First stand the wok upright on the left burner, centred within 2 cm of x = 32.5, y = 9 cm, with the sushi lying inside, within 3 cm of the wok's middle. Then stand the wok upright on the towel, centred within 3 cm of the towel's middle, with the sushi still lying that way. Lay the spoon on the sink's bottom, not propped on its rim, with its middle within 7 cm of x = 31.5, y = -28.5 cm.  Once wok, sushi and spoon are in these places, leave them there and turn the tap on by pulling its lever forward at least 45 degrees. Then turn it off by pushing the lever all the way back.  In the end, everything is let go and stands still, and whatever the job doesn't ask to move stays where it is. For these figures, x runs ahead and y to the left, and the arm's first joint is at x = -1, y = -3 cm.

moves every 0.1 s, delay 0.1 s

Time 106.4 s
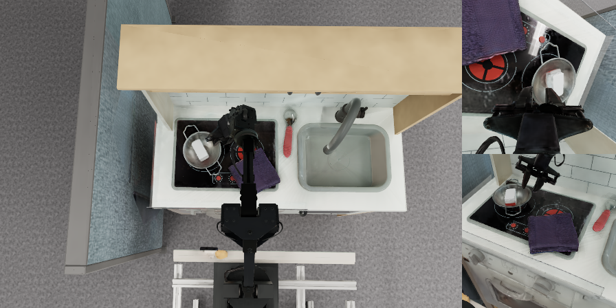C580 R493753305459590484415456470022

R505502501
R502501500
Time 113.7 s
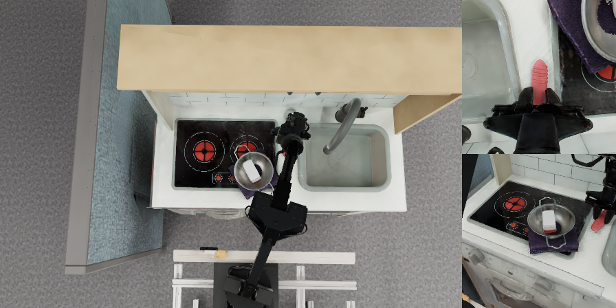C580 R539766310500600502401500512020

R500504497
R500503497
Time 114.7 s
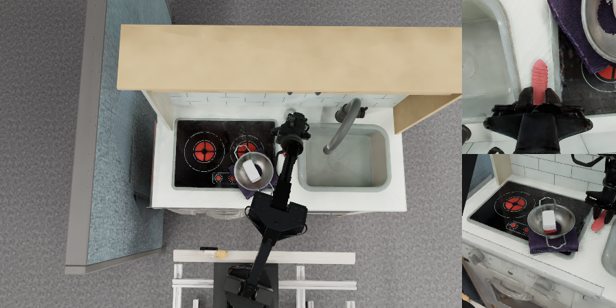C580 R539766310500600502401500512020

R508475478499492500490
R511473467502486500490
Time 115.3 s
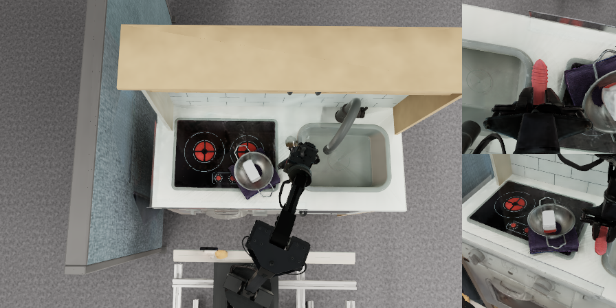C580 R543759287499600498402499480020

R551496478501486500490
R560501495500487501490
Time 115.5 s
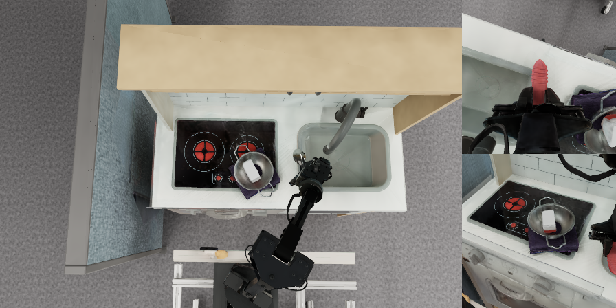C580 R551758280499600499406499466020

R562508513500486500490
R558516521499485501490
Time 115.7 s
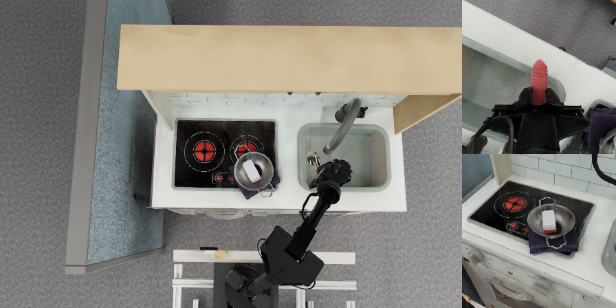C580 R563758281500600500411500455020

R539526529499484501490
R523533534499485501490
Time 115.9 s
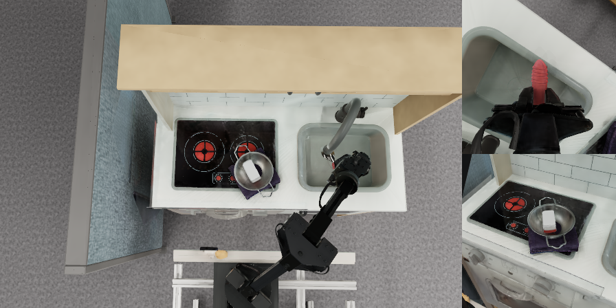C580 R573762287501600500417501444020

R510537524499486500490
R506540515500487499490
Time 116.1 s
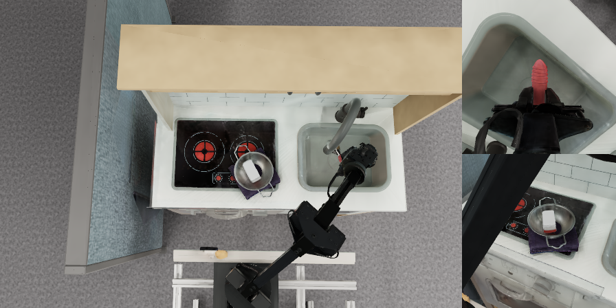C580 R578769292500600499422500437020

R501531508501491500490
R501521504
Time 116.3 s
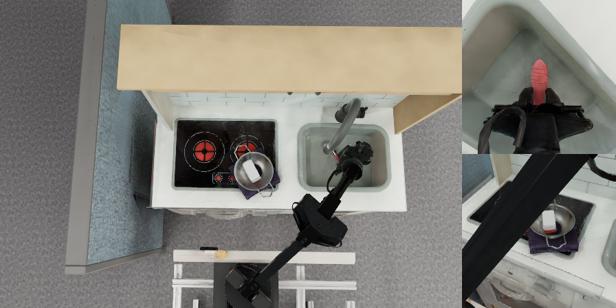C580 R578777294500600499428499431020

R501510502
R501505503
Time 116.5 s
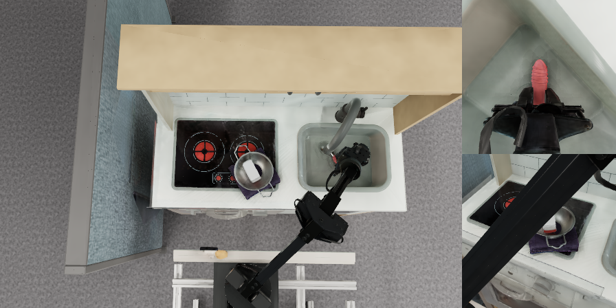C580 R578781294500600499429499430020

R502501503
R502499503
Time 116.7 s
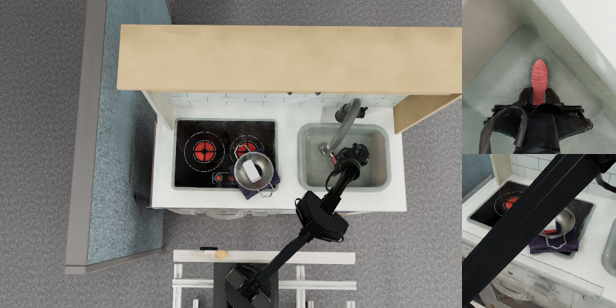C580 R578782294500600499429499430020

R501499502
R501499502
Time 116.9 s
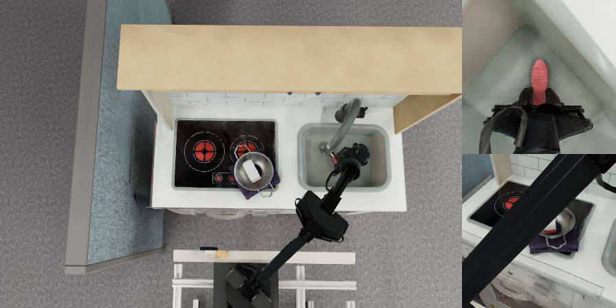C580 R578782294500600499429499430020

R501499502
R501499502
R501499502
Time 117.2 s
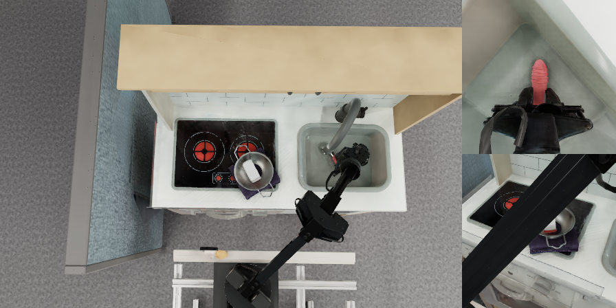C580 R578782295500600499429500430020

hold
hold
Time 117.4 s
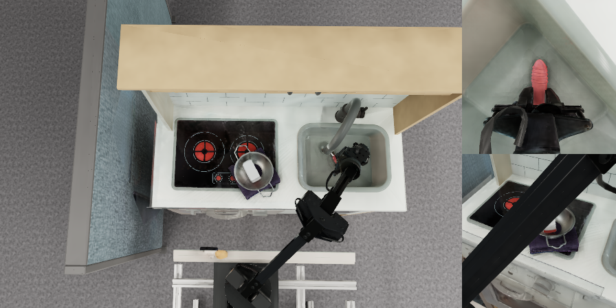C580 R578782295500600499429500429020

hold
R500499500500500500517
R500499500500500500517
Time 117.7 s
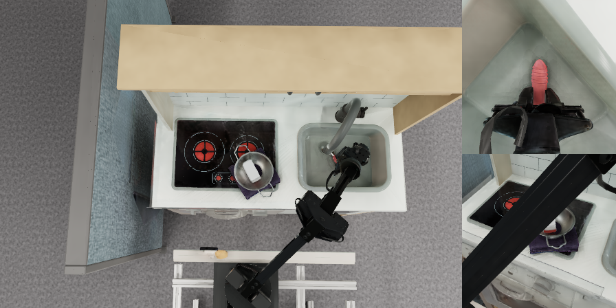C580 R578782295501600499429500429020

R499490498500502502500
R498480495500504503491
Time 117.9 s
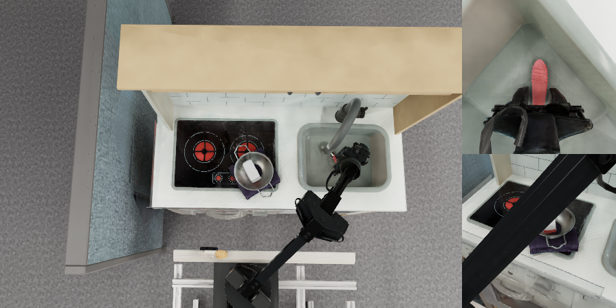C580 R578782295501600499429500429035

R502468501505508505490
R506456510511511507495
